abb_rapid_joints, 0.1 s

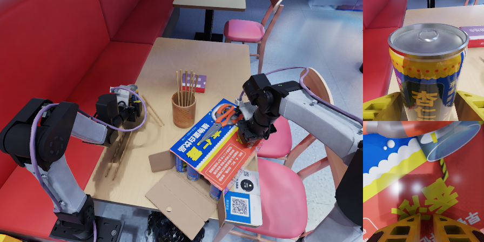R joints 26 98 83 -62 0 0, 321 -150 151, 19 10 -98, 45 -89 0, 12. L joints -1 99 34 48 2 1, 448 295 125, 95 -6 -30, -6 -100 -1, 50. Camera -122 -4 725, 64 11 -76, 16 -99 0
T_ROB_R: MoveAbsJ [26.4,98.1,82.6,-62.4,-0.1,-0.5], vmax, fine, tool0;
T_ROB_R: g_MoveTo 11.7;
T_ROB_L: MoveAbsJ [-1.1,99.3,34.2,47.7,2.1,1.2], vmax, fine, tool0;
T_ROB_L: g_MoveTo 49.6;

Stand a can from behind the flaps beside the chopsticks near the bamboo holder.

T_ROB_R: MoveAbsJ [26.6,99.9,81.3,-60.7,-0.5,-0.4], vmax, fine, tool0;
T_ROB_R: g_MoveTo 11.6;
T_ROB_L: MoveAbsJ [2.6,112.6,40.3,61.1,5.2,1.4], vmax, fine, tool0;
T_ROB_L: g_MoveTo 36.4;
